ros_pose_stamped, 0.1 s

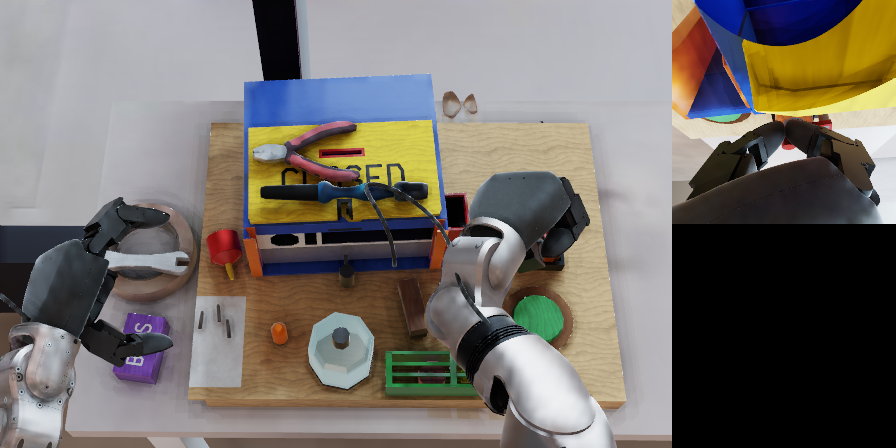R 399 -180 73, 0 -51 -86, 100 -5 3, 0, tips -9 75 121, -9 83 120, -47 34 57. L 313 181 148, 24 -88 -41, 92 7 38, 95, tips 36 23 118, 36 134 125, 51 33 44. Camera 3 2 892, 45 3 -89, 4 -100 -1
right_pose: {position: {x: 0.3989, y: -0.1801, z: 0.0727}, orientation: {x: 0.702, y: 0.661, z: -0.182, w: 0.193}}
right_gripper: {position: 0.0000}
right_thumb: {thumb_x: -0.0095, thumb_y: 0.0750, thumb_z: 0.1213}
right_index: {index_x: -0.0088, index_y: 0.0827, index_z: 0.1204}
right_middle: {middle_x: -0.0473, middle_y: 0.0342, middle_z: 0.0568}
left_pose: {position: {x: 0.3128, y: 0.1814, z: 0.1481}, orientation: {x: 0.641, y: 0.541, z: -0.232, w: 0.493}}
left_gripper: {position: 0.0950}
left_thumb: {thumb_x: 0.0357, thumb_y: 0.0230, thumb_z: 0.1180}
left_index: {index_x: 0.0360, index_y: 0.1338, index_z: 0.1246}
left_middle: {middle_x: 0.0510, middle_y: 0.0332, middle_z: 0.0443}

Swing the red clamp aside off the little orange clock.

right_pose: {position: {x: 0.4010, y: -0.1797, z: 0.0767}, orientation: {x: 0.699, y: 0.662, z: -0.180, w: 0.202}}
